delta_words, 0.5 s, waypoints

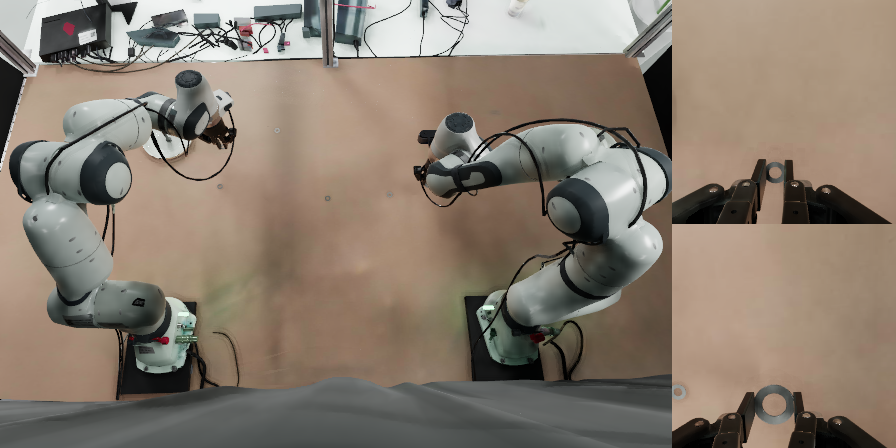R 306 1233 575, 1 100 0, 100 -1 1, 36. L -400 1240 718, -1 100 1, 100 1 4, 18. Camera 1309, 0 95 33, 100 1 0

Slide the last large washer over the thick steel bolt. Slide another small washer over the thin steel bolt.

R right 3 up 6 near 4 ccw 1 tipleft 1 close 36 L up 4 near 2 tipnear 1 close 18
